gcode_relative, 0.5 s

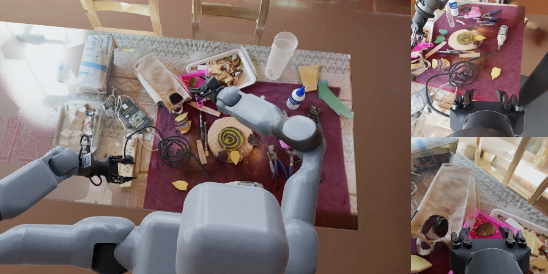R 700 101 66, 53 51 -68, 78 -61 15, 68. L 259 279 169, 17 -62 -76, -97 -26 0, 55. Camera 21 7 1380, 31 2 -95, 10 -99 2

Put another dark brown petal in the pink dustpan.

T1 G91 G1 X-82.1 Y-76.6 Z33.4 A0.2 B3.1 C4.2 S68.5
T2 G91 G1 X0.0 Y0.0 Z0.0 A0.0 B0.0 C0.0 S55.7
